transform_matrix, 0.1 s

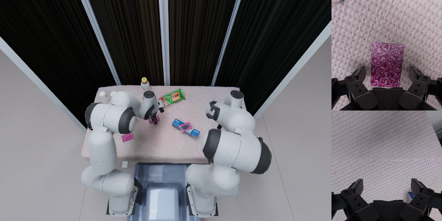R 397 -401 150, -1 0 -100, -85 53 1, 85. L 505 78 16, 1 0 -100, -92 -39 -1, 77. Camera -160 -48 1256, 51 2 -86, 1 -100 -2
right matrix: -0.530 -0.848 -0.014 0.397 -0.848 0.530 0.003 -0.401 0.005 0.014 -1.000 0.150; gripper: 0.085
left matrix: 0.388 -0.922 0.006 0.505 -0.922 -0.388 0.002 0.078 0.001 -0.006 -1.000 0.016; gripper: 0.077

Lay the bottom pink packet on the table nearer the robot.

left matrix: 0.387 -0.922 0.005 0.505 -0.922 -0.387 0.000 0.078 0.002 -0.005 -1.000 0.015; gripper: 0.047
